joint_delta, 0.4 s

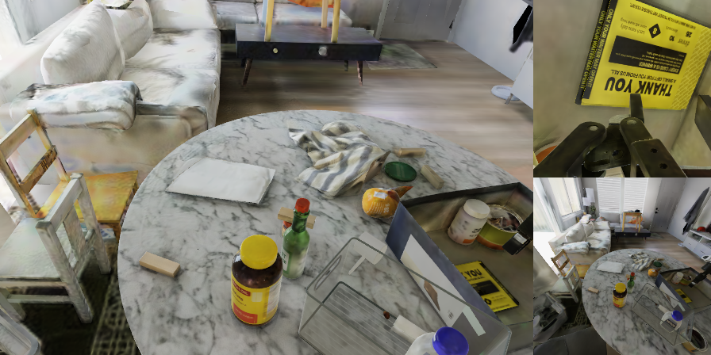R joints -14 12 -23 -135 43 125 -65, 415 -189 102, 13 50 -86, 5 86 51, 41. Camera 381 445 569, 59 -51 -62, -62 -79 6

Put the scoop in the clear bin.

R543466537532416487429499
